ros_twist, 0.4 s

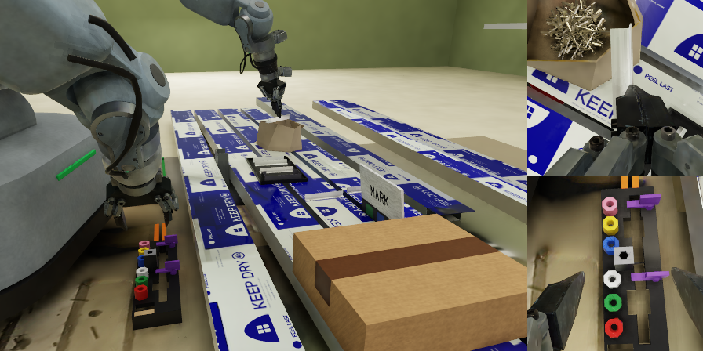R 185 -108 138, -13 54 -83, 97 23 0, 64. L 435 529 193, 24 24 -94, 72 -70 0, 0. Camera 379 -722 448, 1 94 -34, 100 -1 0

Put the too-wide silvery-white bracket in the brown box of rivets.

right_twist: {linear: {x: 0.000, y: 0.000, z: 0.000}, angular: {x: 0.00, y: 0.00, z: 0.00}}
right_gripper: {position: 0.062}
left_twist: {linear: {x: 0.011, y: 0.096, z: 0.000}, angular: {x: 0.01, y: 0.00, z: 0.50}}
left_gripper: {position: 0.000}
